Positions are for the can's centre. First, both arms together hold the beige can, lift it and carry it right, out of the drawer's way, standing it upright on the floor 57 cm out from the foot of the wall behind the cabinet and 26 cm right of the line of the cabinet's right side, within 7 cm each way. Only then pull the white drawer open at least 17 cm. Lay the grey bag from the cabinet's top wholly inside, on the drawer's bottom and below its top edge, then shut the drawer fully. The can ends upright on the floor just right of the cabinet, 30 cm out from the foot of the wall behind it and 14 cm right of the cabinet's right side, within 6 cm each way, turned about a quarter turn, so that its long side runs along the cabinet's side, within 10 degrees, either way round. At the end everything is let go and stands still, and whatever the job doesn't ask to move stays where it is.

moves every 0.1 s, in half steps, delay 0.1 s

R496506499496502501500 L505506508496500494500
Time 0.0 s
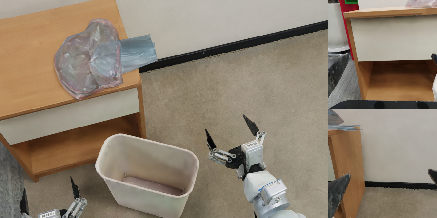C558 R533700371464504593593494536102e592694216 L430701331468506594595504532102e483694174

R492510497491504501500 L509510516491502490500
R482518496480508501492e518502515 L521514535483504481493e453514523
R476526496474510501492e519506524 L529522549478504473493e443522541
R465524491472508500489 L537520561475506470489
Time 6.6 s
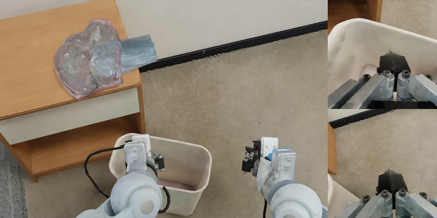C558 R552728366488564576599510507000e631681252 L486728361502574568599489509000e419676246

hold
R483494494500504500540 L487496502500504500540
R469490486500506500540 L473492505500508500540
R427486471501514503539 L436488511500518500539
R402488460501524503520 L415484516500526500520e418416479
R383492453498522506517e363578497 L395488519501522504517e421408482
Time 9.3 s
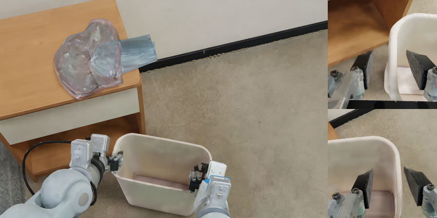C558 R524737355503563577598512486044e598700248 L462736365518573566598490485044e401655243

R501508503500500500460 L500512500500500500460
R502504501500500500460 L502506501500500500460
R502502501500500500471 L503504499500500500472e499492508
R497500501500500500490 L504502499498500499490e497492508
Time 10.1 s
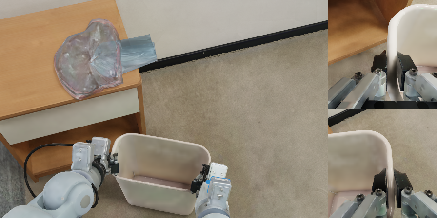C558 R526740355504564577598511485009e598700247 L462740364517574565598490485011e401655243

R494500498
R496500499
R496500499
R496500499
R496500499
R496500499
R496500499
R499496502 L504498499
R503492503500502500492 L504492499
R509474505 L507474498
R512456507 L509456499
R539442514503504499492 L537440509503502499490
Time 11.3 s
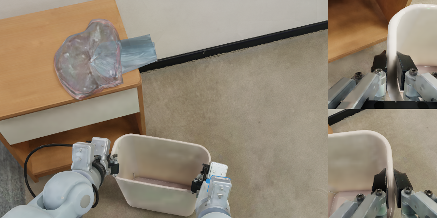C558 R526737354504565576598510486009e599700248 L462738363517575564599490486011e401655244

R565440515 L563438514e507484534
R594458517 L594454517e521496553
R609478516 L608472518503506499490
R619490514e574462461 L617488517
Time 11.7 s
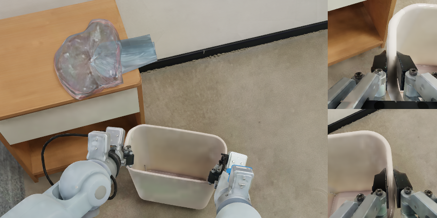C558 R539729357505564577598511485009e607697247 L474729366517575564598490486011e404654250

R619494514500504500492e573458458 L617492517
R619498512 L615494517
R618496515503504499492 L615494517
R616496515 L613496516501504498490
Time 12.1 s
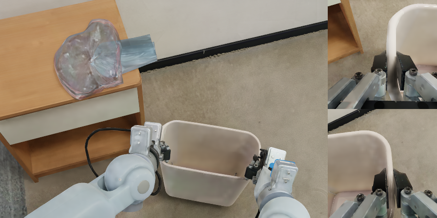C558 R561728360505564576598511484009e623687240 L497728369518574565598490484011e415660262

R615498512 L613498516
R610502513501504498492 L607504516
R606510513 L601510514
R582528509 L578528509
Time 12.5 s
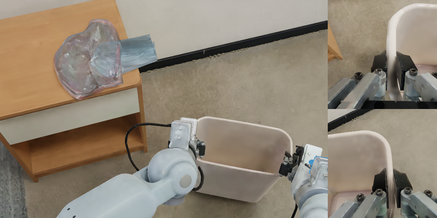C558 R582729362506564577598511483009e635676235 L518729372519574564598490483011e429664272

R562542506 L559542507
R533542502e495500490 L531544503e527504512
R518534502e491510495 L515534501e512500507
R508520503 L504518501
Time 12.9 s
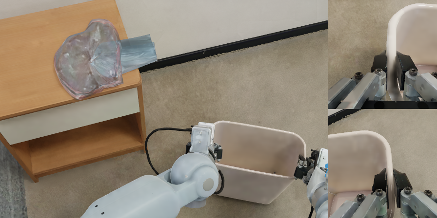C558 R592737363507564577598510482008e638672232 L527737373519574564598489483011e438667275

R505512504 L503510503
R505504504501502498537 L503502503502502501535
R505500504500502500537 L503498503500502500535
R509496505500502500530 L502498501500502500528
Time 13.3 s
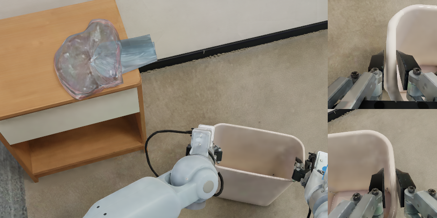C558 R591740362506565576598511483024e637673232 L528740373520574564598489482026e439668275

R512494507503504499511 L499500502500500500509
R514494507
R512494507
R511496504
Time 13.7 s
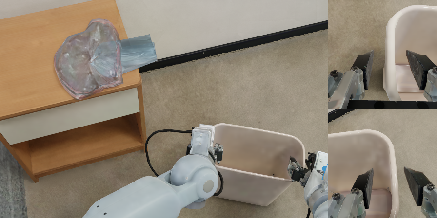C558 R591740363507564576598511482044e637673232 L528740374520574564598489482044e439668275

R508496503
R504498501
hold
hold
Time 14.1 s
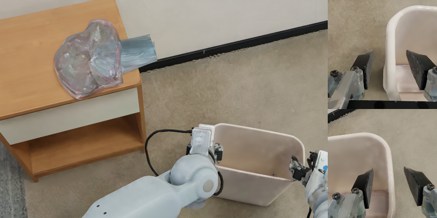C558 R592739363507564576598511482044e637673232 L528739374520574564598489482044e439667276

hold
R500490500 L500484500
R500478500 L500470500
R500452500500498500509 L499432502502500501512
R501432498500498500509 L497406501502500501512
R499424502501498498511 L473414503507490488520
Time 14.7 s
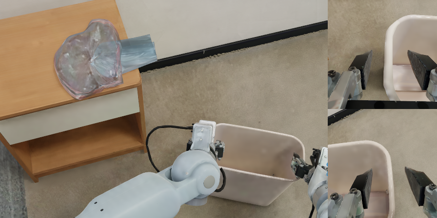C558 R592733363508564576598511481048e638672231 L528731373519575564598490483051e436666275

R496430501501498498507 L442440500511480476514
R497450501502500501506 L397484490512468466522
R498468499 L385502488516460457516
R499488497 L375522482516458455523
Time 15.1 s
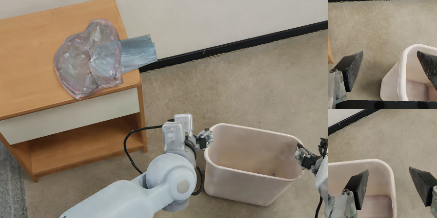C558 R592721363508564577598511481058e639670232 L513721374520564574596471499075e425667265

R498496499 L379524481516460455516e460554370
Re513486511 L379532481514460456517e478554375
Re515484512 L378538483514458456510
R499502497 L378552483515458459505
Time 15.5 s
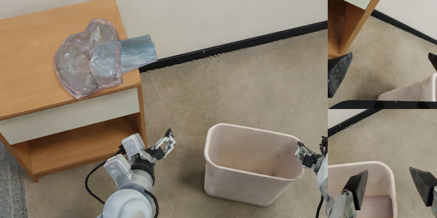C558 R592720364508563577598511481059e640669232 L488725372515548587578440519098e417677240

R498504495 L376564482514460462500
R499502497 L377572481512460462500
L376572482512460462500e544546427
L377576481512460462500e558550434
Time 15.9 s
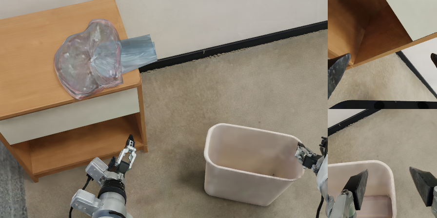C558 R592720363508564577598511481059e641669233 L465736370502534594549418529100e420684224

L375576480513458460500
L373576481514458462500
L375574482514460462500
Re508492507 L386568492510464467500
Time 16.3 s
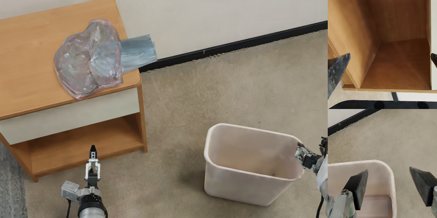C558 R592720363508564577598511481059e641668233 L441749367484525595513405528100e431693216

Re508492507 L393558508508468471500e560528522
L423530548505482485500e545516557
L438514577501492496500
L447496598
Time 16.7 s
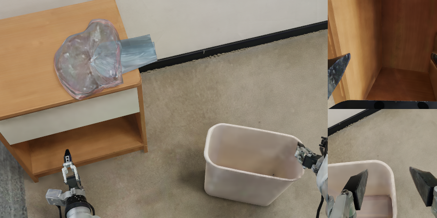C558 R592720363507564577598511481059e642667234 L424759372472525593493403524100e442697223

L449498598
L453502587
L457502576
L469504550
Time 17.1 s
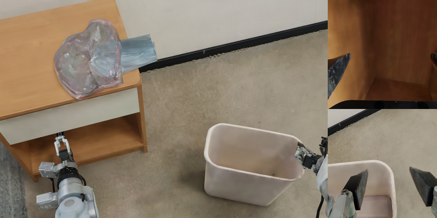C558 R592720363508564577598511481059e642667234 L416758392472524593493403522100e444693244

L478504530
L488506510
L495502502
hold
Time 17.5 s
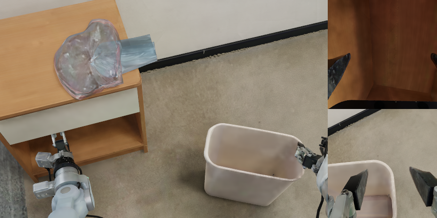C558 R592720363508564577598511481059e642667234 L413758398471524593493403523100e446689253

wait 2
L499494502
L498488506502500501500
L493472512508500503500
L491458518511500504500
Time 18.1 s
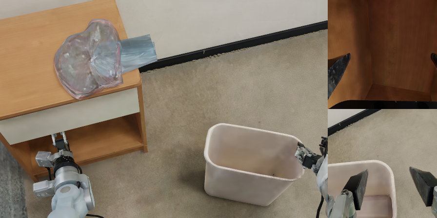C558 R592720363508564577598511481059e642667234 L413756398471523593493403522100e446689253

L494458517509500503500
L498460512508500501500
L504474489506500502500
L509478469506500502500
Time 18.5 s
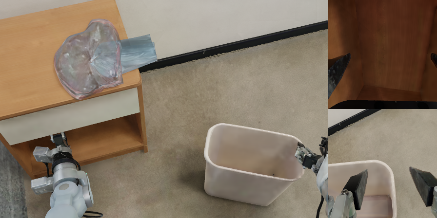C558 R592720363508564577598511481059e642667234 L412751400471518594494402517100e446689254

L515476446508500503500
L521476431510500502500
L525476420508500501500
L528478412508500503500e478516398
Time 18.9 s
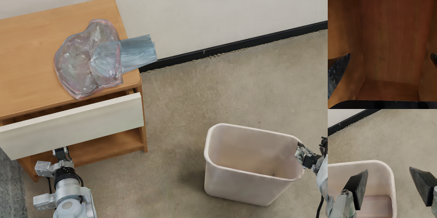C558 R592720363508564577598511481059e642667234 L415751389471516594495401515100e443694240

L531478405506500502500
L536482400
L539482399
L539482399
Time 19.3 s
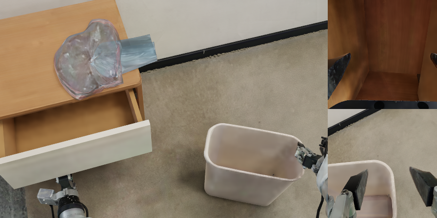C558 R592720363508564577598511481059e642667234 L422750366470514594496401514100e439697216

L534482412e512498409
L529484426e518498421
L521484448
L516486463
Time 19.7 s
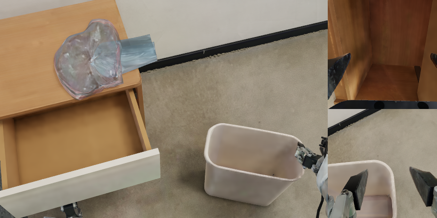C558 R592720363508564577598511481059e642667234 L427750350470514594496401514100e440696200

L509510482502500501500
L505534493498500499500
L501546498
L498538499496500499500
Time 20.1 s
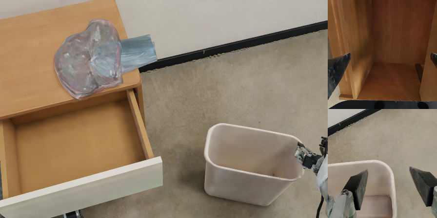C558 R592720363508564577598511481059e642667234 L429753345470514594496401513100e442696197

L500520500
L500504500
hold
hold
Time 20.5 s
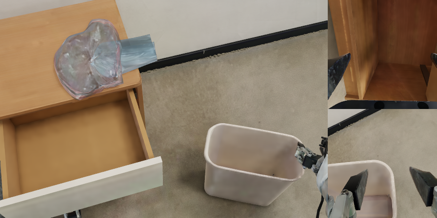C558 R592720363508564577598511481059e642667234 L429757345470516594495401515100e443697197

L505500485
L508500467
L515502425
L520500394
L526502375
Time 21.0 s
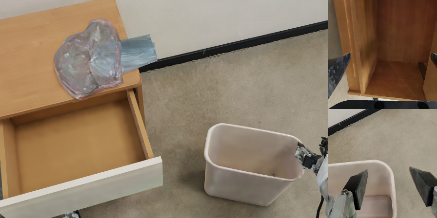C558 R592720363508564577598511481059e642667234 L431757335470515594495401514100e443694190

L527500374
L521480395498504506500e510458410
L516460414496506511500e500454419
L499414461496510522500
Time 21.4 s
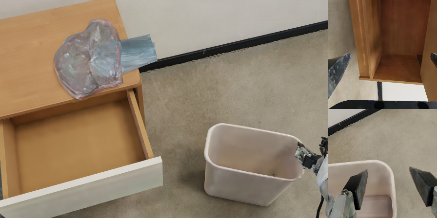C558 R592720363508564577598511481059e642667234 L437755312472516595499401516100e442686173

L495382496495514532500
L494358517496516535500
L501360515497518533500e443432469
L502360513496518535500e456432469
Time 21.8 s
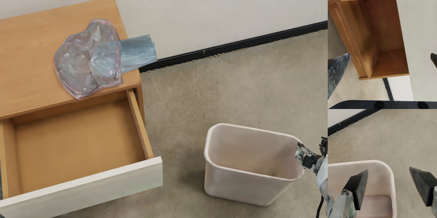C558 R592720363508564577598511481059e642667234 L435733310478515596523405520100e429673165

L497364509493516536500
L502360513493514542500
L510358514494514547500e451428493
L516362514492514546500e467434490
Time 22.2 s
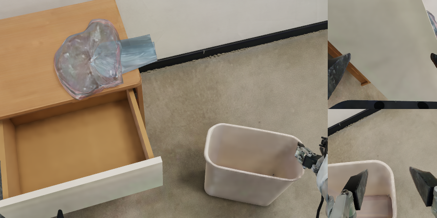C558 R592720363508564577598511481059e642667234 L435707312485516597553418522100e416657163

L509364512492510546500
L519380535489514543500
L531402554481516540500
L534422583478518537500e467544584
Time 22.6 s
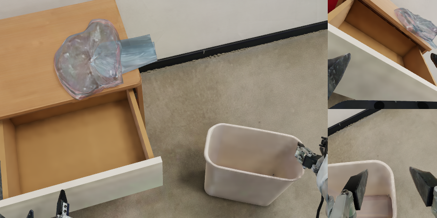C558 R592720363508564577598511481059e642667234 L437685317487523596578442524100e407647168

L543438605474518531500e491610618
L541448621473516528500
L544448631472518530500
L542450637470516530500e516576753
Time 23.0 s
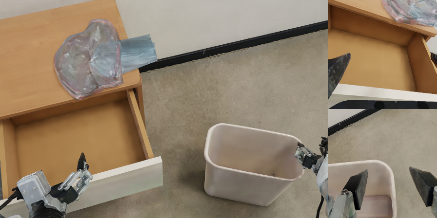C558 R592720363508564577598511481059e642667234 L445679336492544589591468524100e405663194

L540450636471514526500
L537458631470510525500
L532464629470506525500e508400716
L532466629468506522500e498344691
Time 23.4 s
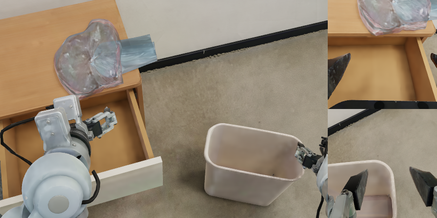C558 R592720363508564577598511481059e642667234 L453673358491562578597488521100e410671238

L520466626468502524500
L516470614470500523500
L510474602473500520500e544302608
L497482571484498515500e534342564
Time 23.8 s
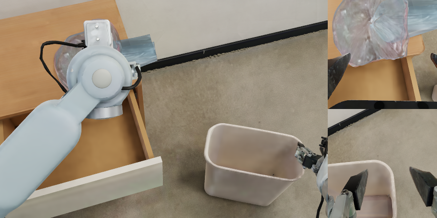C558 R592720363508564577598511481059e642667234 L464668384486579560599507515100e415636274

L482482549491496514500
L489496519493498506500
L493496508
L496500501
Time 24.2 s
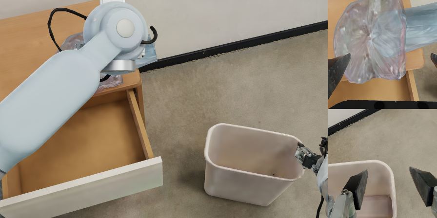C558 R592720363508564577598511481059e642667234 L464665392480581555598514514100e420616283

hold
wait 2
L496510505
L494520511
L490544522e507488505
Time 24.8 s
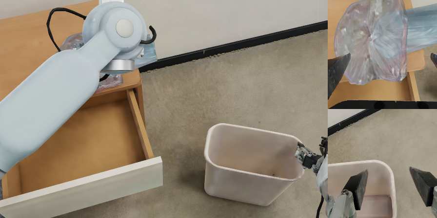C558 R592720363508564577598511481059e642667234 L463666393480581555598514515100e420616283

L489560530e512486509
L479560535
L480558537
L488548527
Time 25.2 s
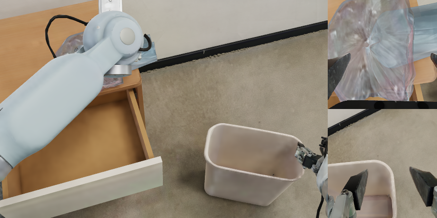C558 R592720363508564577598511481059e642667234 L461677400480581555598514514100e422616284

L489538519e516478510
L493520512e512460509
L488504509
L494500504499498502460
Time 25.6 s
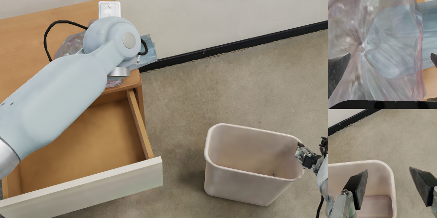C558 R592720363508564577598511481059e642667234 L459684403480582554598514515100e425614286

L501502503500500500460
L499500502500500500460e504474501
L500500500500500500460e504474501
L498502499499500502460
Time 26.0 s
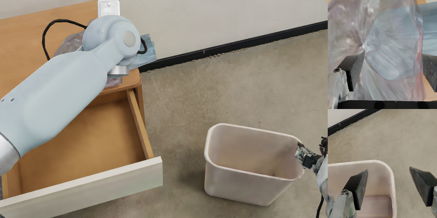C558 R592720363508564577598511481059e642667234 L459683404480582554598514515066e426611287

L502502501500500500460
L503500499500500500460
hold
hold
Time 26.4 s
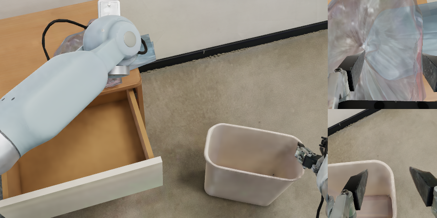C558 R592720363508564577598511481059e642667234 L459684403480582554598514515065e426610287

hold
hold
hold
L501490498
L501480498
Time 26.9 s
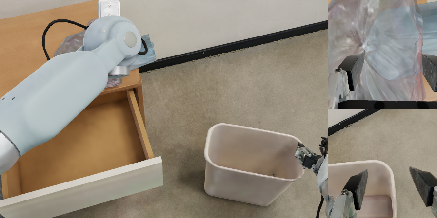C558 R592720363508564577598511481059e642667234 L459683403480582554598514515065e426609287

L498454493
L498434489500500500490e492444486
L493438466499508496490e469436467
L482450444498512495490
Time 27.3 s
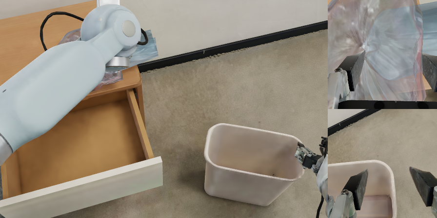C558 R592720363508564577598511481059e642667234 L460675400482583554598513514065e424604284

L470478412492518493490
L481490395491524488490
L477496387492524486490e437420398
L474496384491524488490e464388395
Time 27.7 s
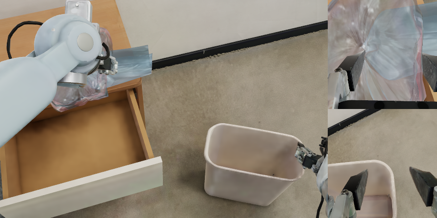C558 R592720363508564577598511481059e642667234 L456671383497586551600504499065e410595269

L464494383490524492490
L460496383490524492490
L464500383489524490490e502412403
L462500382489522490490e508424407
